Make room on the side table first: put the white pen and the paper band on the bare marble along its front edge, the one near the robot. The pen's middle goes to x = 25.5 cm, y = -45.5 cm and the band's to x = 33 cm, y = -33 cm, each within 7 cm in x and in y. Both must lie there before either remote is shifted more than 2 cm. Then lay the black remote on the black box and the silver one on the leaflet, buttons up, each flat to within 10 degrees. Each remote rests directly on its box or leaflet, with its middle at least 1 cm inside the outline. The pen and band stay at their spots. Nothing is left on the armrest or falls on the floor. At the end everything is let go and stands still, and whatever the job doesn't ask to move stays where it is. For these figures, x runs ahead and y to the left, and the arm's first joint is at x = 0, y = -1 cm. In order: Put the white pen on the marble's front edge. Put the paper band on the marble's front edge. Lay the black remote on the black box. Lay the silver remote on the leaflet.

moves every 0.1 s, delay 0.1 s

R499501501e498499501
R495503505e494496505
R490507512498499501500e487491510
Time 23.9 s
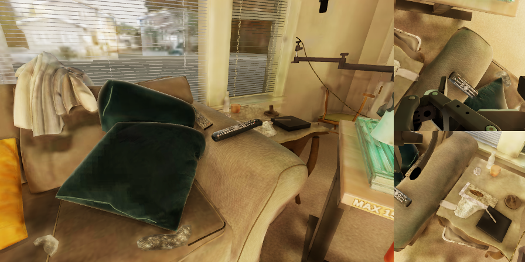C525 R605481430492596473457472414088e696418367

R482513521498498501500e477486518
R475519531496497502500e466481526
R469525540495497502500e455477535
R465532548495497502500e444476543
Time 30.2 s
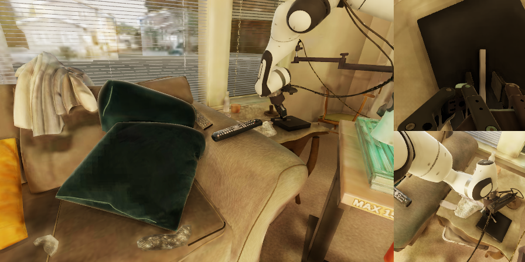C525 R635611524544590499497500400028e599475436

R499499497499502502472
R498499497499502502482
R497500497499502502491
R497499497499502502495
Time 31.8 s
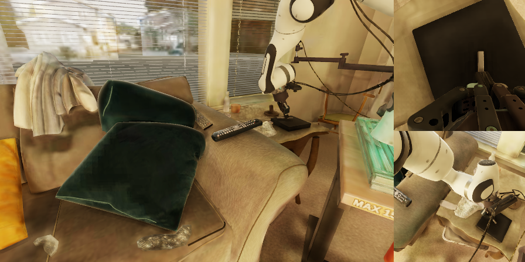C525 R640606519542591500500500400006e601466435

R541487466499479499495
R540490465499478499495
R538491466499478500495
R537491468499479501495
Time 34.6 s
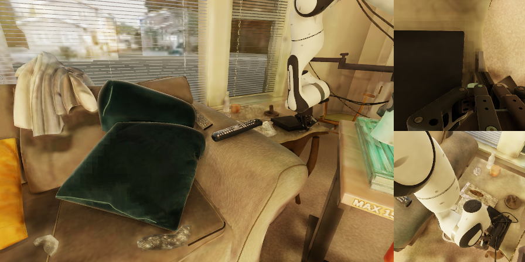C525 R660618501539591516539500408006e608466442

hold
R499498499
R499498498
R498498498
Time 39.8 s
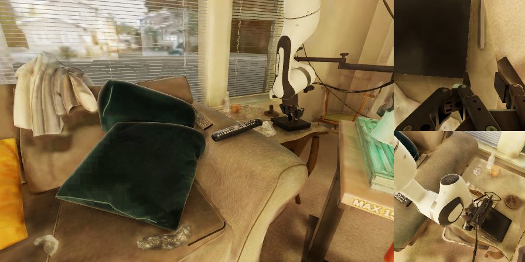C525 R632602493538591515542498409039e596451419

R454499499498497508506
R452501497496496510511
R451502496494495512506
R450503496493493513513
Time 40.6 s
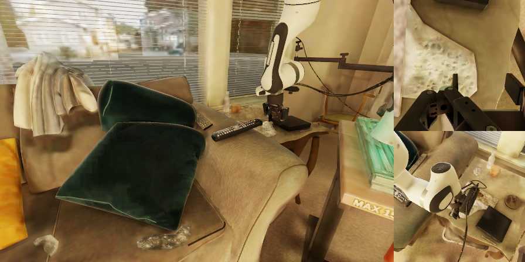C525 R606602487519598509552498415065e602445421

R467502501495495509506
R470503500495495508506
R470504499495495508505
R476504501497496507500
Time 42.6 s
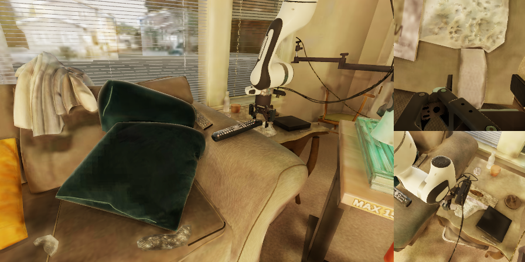C525 R586605484504600502560499420074e607445428

hold
hold
R500497499
R500497499
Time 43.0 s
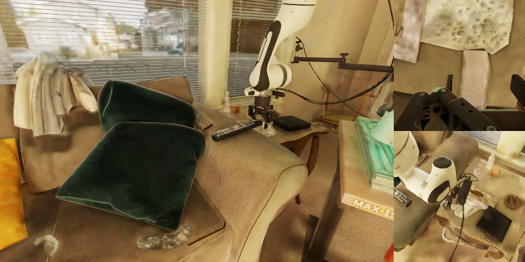C525 R586607485503600502560499420074e607447429

R501497499
R501497499
R501497499
R501497498
R501497499
R501497499
R501498498
R501498498
R502499498
R502499498
R501499498
hold
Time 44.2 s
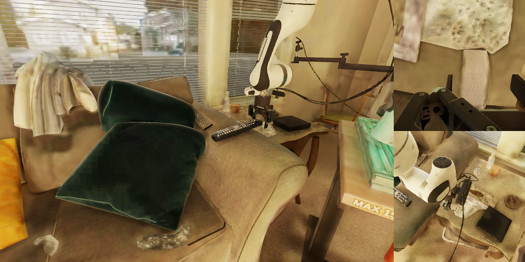C525 R586606485503600502560499420074e607446429

hold
hold
hold
hold
R500503501500499501484
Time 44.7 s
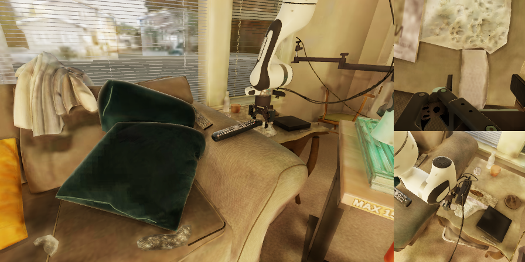C525 R586606485503600502560499420074e607446428

R501505501500499500484
R501508502500499500487
R502510503
R502511503
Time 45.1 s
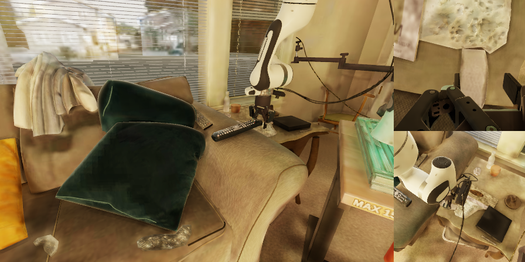C525 R586606484504600501561499421058e607446429

R502514504501499500500
R502516505
R502516506
R502517507
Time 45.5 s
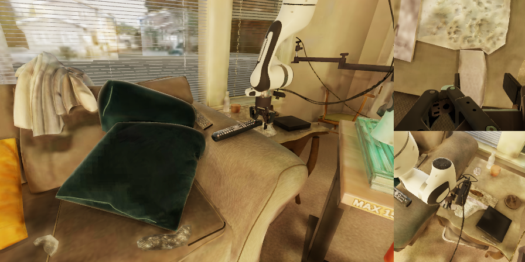C525 R587608484504600501562498421058e607447429

R501518508502499500500
R500517509
R499518509
R498519510501499500500
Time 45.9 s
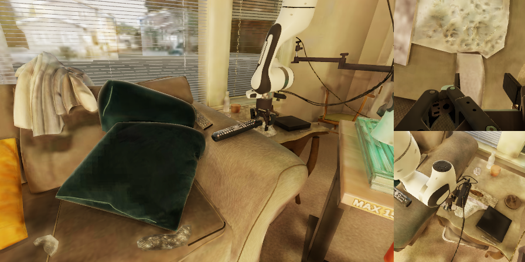C525 R588610483505600502562498422058e606448430

R497518510
R497519511
R496519510
R496518510
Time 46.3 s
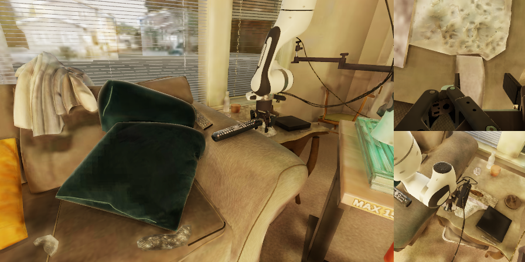C525 R589612483505600501563498422058e606450431

R496519510
R496520510
R497519510
R497519509
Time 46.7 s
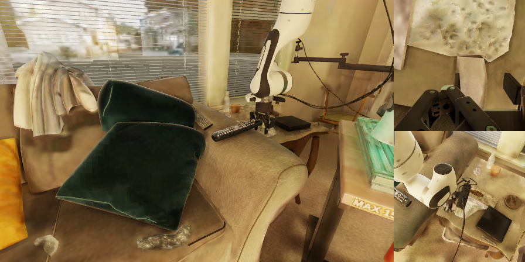C525 R589615484505600501563498422058e605452432

R497520509
R496519509
R496519509
R496520509
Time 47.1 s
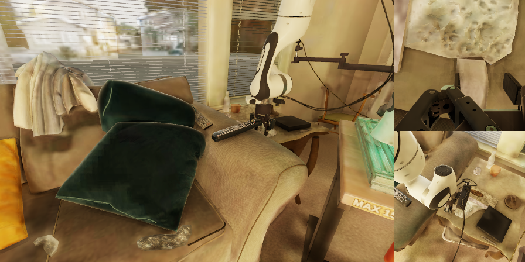C525 R589617484505600501563498422058e605454433

R497519509
R497519509
R497520509
R496519509
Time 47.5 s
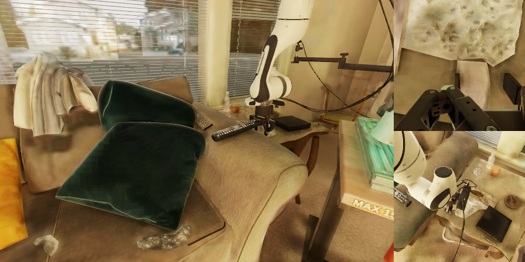C525 R589619484505600501563498422058e604456434

R496520509
R496521509
R500500500500500500500
hold
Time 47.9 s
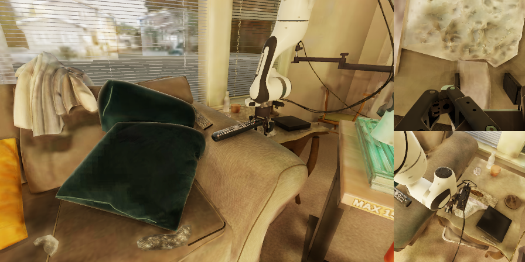C525 R588620484505600501563498422058e604457434

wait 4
R500500500
R500499500
R499498502500500500508
R499497504500500500508
R498498506501500500506
R497499509
R498500509
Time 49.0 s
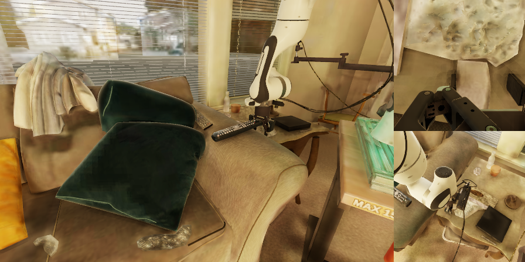C525 R588619484505600502563498422066e605456434

R498504509
R498507509501500501500
R498507509
R498507509
R498507509
R498507508
R498507507
R498506506
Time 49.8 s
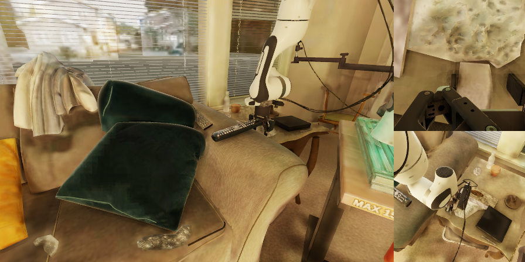C525 R588619486504600502563499422066e605457435

R498505503
R498503502
R499502500
hold
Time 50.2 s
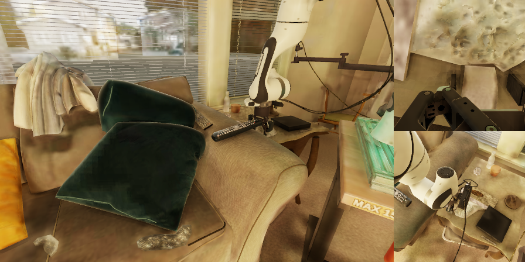C525 R588620487504600503563500422066e605458435

hold
R499501499500499499491
R499500499500499499491
R500500499500500499464
R501499498500500499471
R500500500500500500500
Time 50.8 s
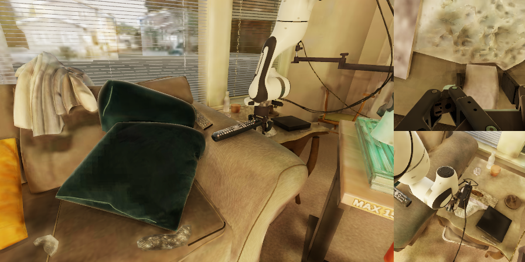C525 R587619487503600503563500423045e605457435

R500500500500500500510
R501498499500500500512
R501498499500500500512
R501498499
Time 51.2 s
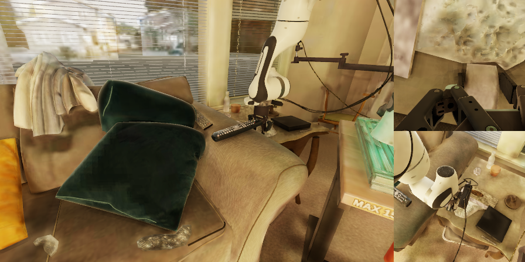C525 R587620487503600503563500423055e605457435

R501497500
R501497500
R501496500
R501496500
R501497499
R501497499500500500478
R501497499500500500478
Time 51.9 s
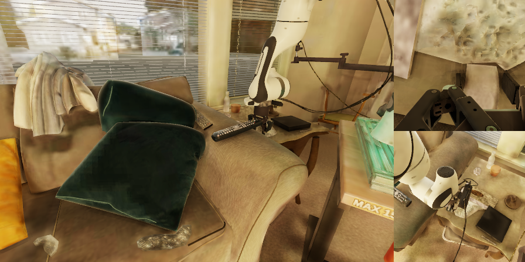C525 R587619487503600503563500423052e605457435

R501497499500500500481
R502498498500500500490
R502499498500500500490
R502499498500500500490
R501499498
R501498498
R501498498
R501498498
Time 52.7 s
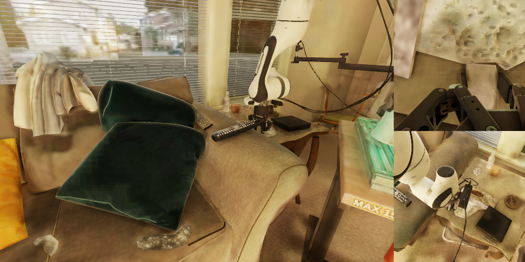C525 R587619487503600503563501423043e605457435

R501498498
R500498499
hold
hold
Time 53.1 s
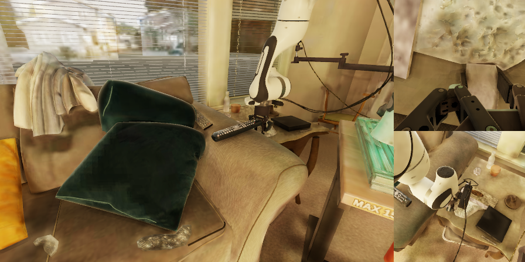C525 R587619487503600503563500423043e606457435

hold
hold
hold
hold
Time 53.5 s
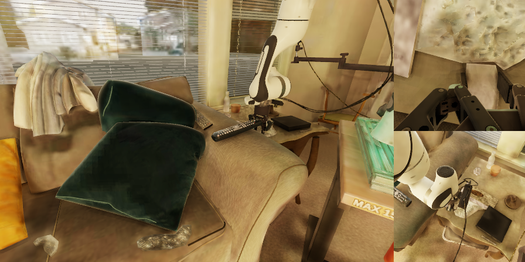C525 R587618487503600503563501423043e606456435

hold
R500498500
R501496499
R503491498
R506487496
R509484494
R512482493
R511486495
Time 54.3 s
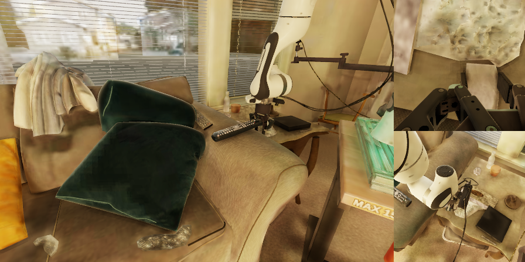C525 R588615486503600503563501423043e607453434

R508491497
R505495500
R503498501
R502499502
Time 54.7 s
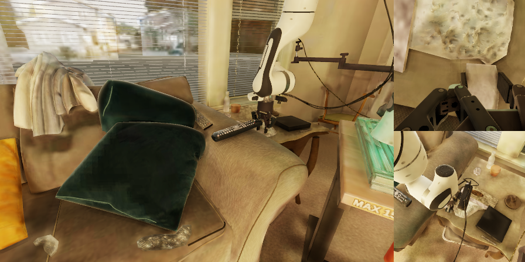C525 R590613484502600502563500423043e608450434

R502499502
R502499502
R502500502
R501500502
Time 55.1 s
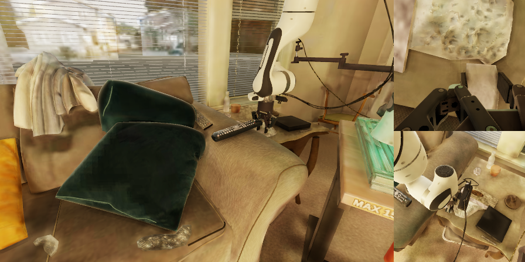C525 R590613484502600503563501423043e608450433

hold
hold
hold
hold
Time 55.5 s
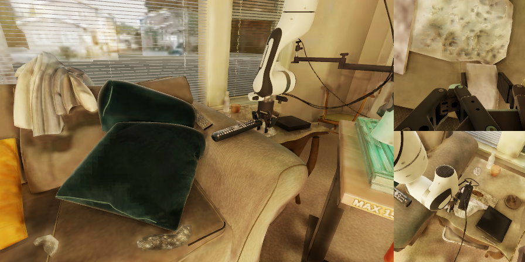C525 R591613485503600503563501422043e609450433

hold
R507497497500502499490
R515495494500504499490
R527491489500507500490
R536488486500510500490
R543489488499512501490
R546490492499514501490
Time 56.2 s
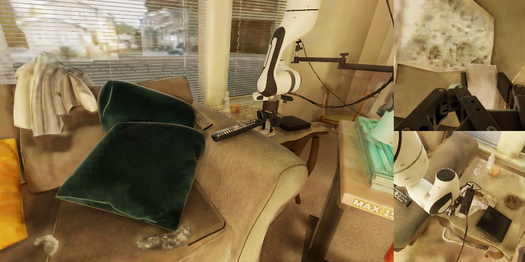C525 R600611483505600503558500419043e611448434

R546494497499514502490
R545497500499514502490
R543499501499514502490
R543500503500514502490
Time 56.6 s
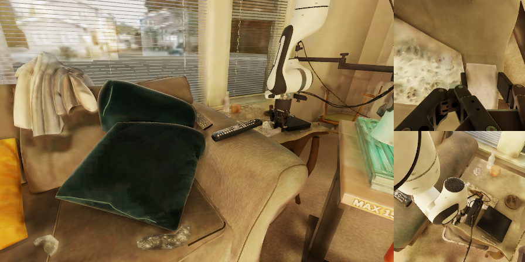C525 R616610483506600502547499412043e618445438

R541500503500514503490
R539500503500513503490
R527500502500510503490
R521503502500508502490
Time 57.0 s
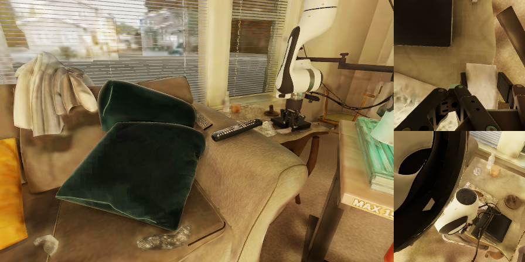C525 R630611485506600502536500407043e626445443

R516506502500506502490
R511507501500505502490
R508512501500503502490
R506515501
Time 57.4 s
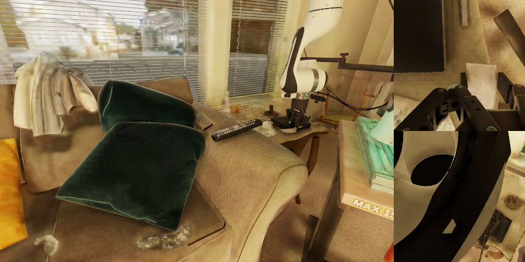C525 R635611485505600501532500405043e630446445

R504518501
R502519502
R499516503
R497516505
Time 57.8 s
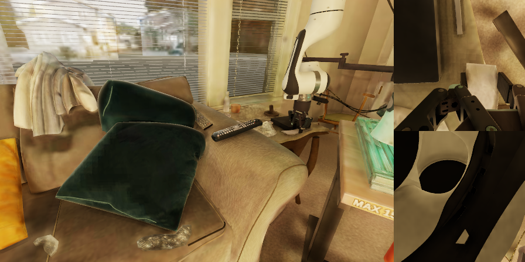C525 R637614484505600501531500405043e632447447

R495517506
R495518507
R495518507
R496515506
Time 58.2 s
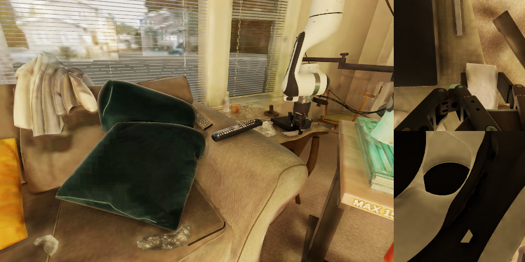C525 R637616485505600501531500405043e632449449

R496513506
R496511505
R495510505
R495509505
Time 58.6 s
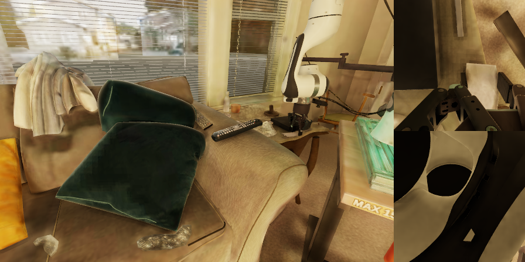C525 R637617485505600501531500405043e633451450

R497508504
R498506503
R499504502
hold
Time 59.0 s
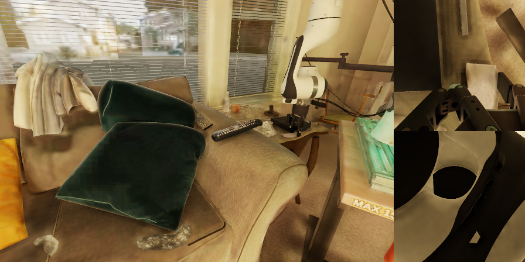C525 R636619486504600501531500405043e633452451

hold
hold
hold
hold
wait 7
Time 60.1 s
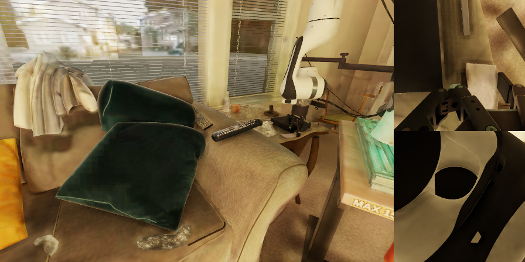C525 R636619486504600502531500405043e633453451

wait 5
R501499499500500500514
R502499499500500500513
R502499499500500500513
R502499499
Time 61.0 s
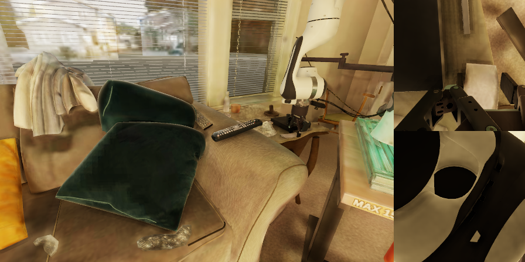C525 R636619486504600502531500405056e633453451

R502499499
R501499499
R501499500
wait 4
R500486499
R499474498
R491461493
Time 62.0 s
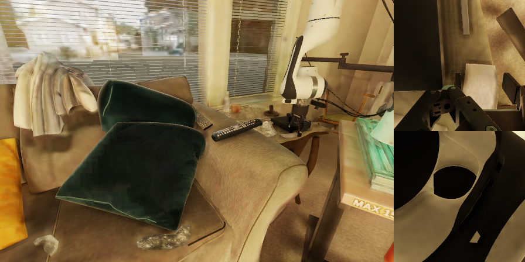C525 R636617486504600502531501405056e633450449

R483452488
R473452480
R466454474
R463458471498502500500
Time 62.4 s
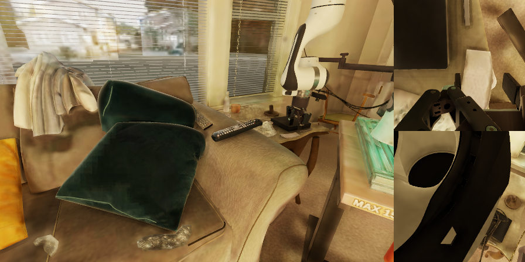C525 R631605485504600504533502406056e630440441

R464461470498503500500
R465462471498503500500
R466463472498504500500
R466465474498504499500
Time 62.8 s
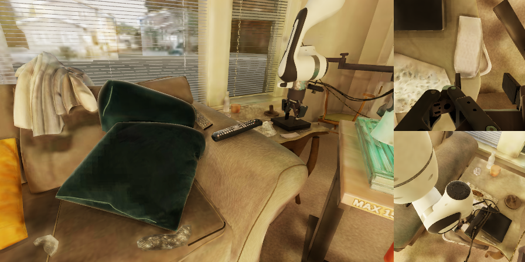C525 R622596478504600503533502406056e625432429

R466467474498503499500
R465470474499502498500
R465472474499502498500
R465475474500502497500
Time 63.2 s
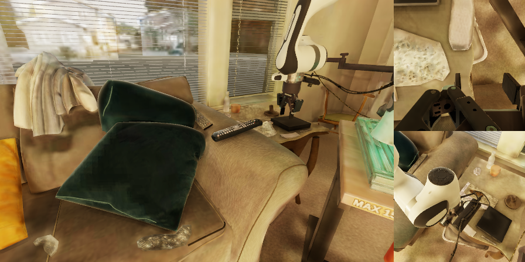C525 R610586471505600503532501405056e621425415

R464477474500502496500
R464480475500502495505
R463483475501502494505
R463486476502502493507
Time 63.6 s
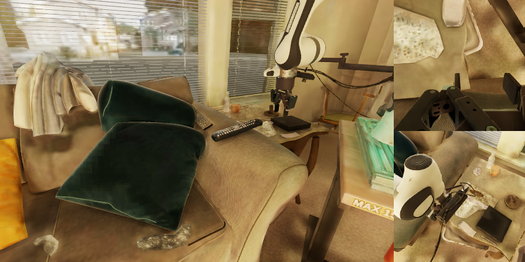C525 R599580462508600504533501405061e619421403

R462488478502502492500
R460490480503502491505
R459491483504502491500
R458492486505502490505
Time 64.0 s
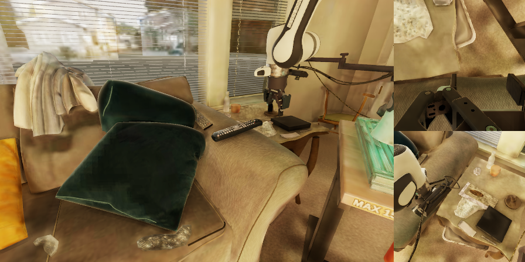C525 R588577452514599504533499406067e617421394

R459494488505501490500
R459494490506501489505
R459495491507501489500
R458494491507501488505
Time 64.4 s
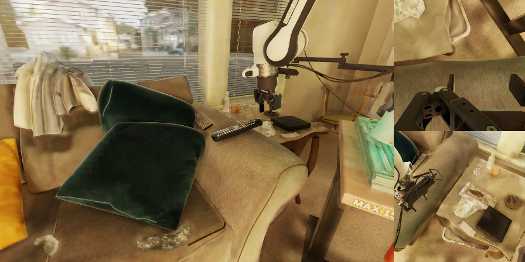C525 R576576444520598505533498406073e613422387

R457494491508501488500
R457494491508501488505
R456495490508501488500
R456496489508501488505
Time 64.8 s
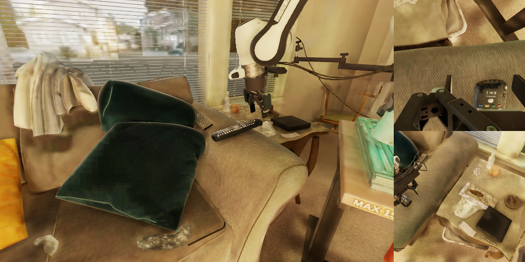C525 R565574438528596507533497406079e608425381

R455496488508501489500
R454497487509500489505
R455497487509500489500
R466498493508501491500
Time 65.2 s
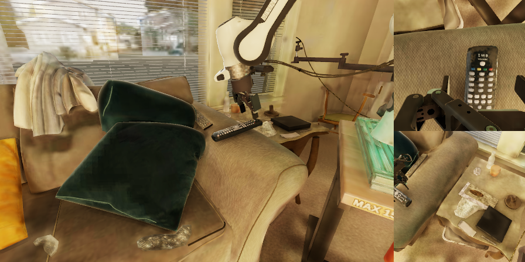C525 R554572431535593509533496406085e603430376

R468500495508501491500
R472501497508501492500
R472502496508501492500
R477502499507501494500
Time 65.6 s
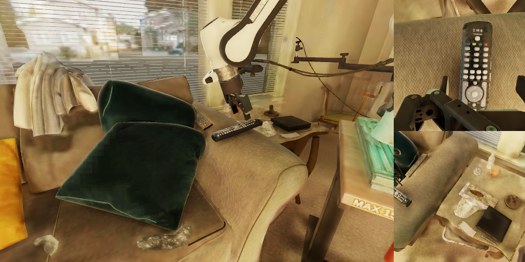C525 R547572427539591511534496406085e599435373

R482507500507501495500
R486510502506501496500
R488512502506502496500
R488512501505502496500
